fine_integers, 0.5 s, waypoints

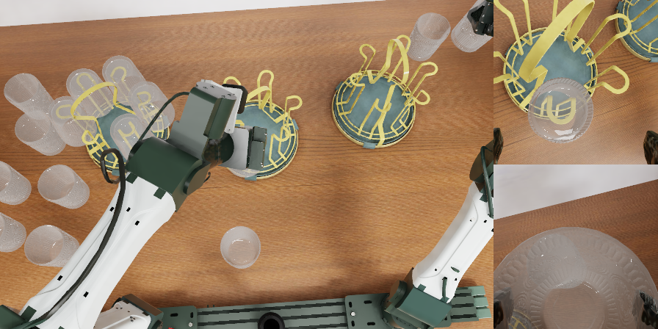R 554 -486 198, 71 12 -69, -9 -96 -26, 77. L 308 41 232, 48 -38 -79, -32 -92 24, 93. Camera 15 32 903, 34 0 -94, -6 -100 -2
55369,-48611,19790,-27005,2774,-11179,7705,30834,4130,23156,26761,-3544,7920,9256

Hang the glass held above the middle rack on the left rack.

53139,-45010,27960,-25264,3292,-11525,3634,30555,3984,25888,25196,-2120,7795,9308
